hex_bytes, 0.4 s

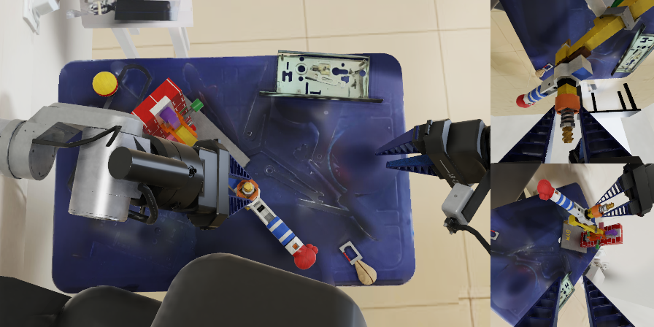R 208 874 170, -77 64 -3, -59 -69 42, 32. L 0 908 129, 52 85 1, 0 -1 100, 32. Camera 1166, 0 98 18, 100 0 0

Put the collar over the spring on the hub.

800800800800800800B1C82A7FE851800800800FFF
